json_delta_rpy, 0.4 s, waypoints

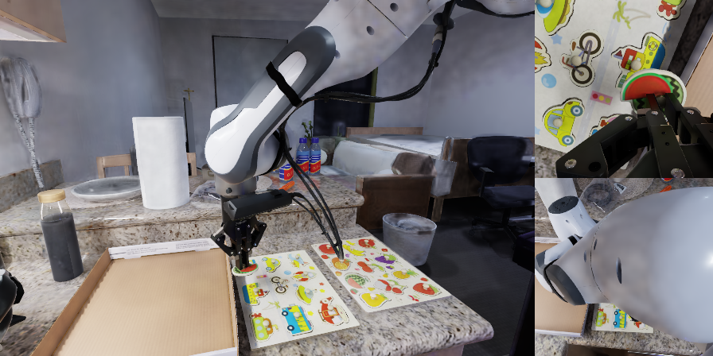R 512 238 80, -4 -2 -100, -15 99 -1, 12. Camera 10 421 413, 87 -43 -25, -44 -90 0

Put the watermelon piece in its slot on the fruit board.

{"arm": {"position": {"x": -30.0, "y": -75.9, "z": 3.1}, "rotation": {"roll": -1.3, "pitch": -3.0, "yaw": -33.1}, "grip": 0.00}}
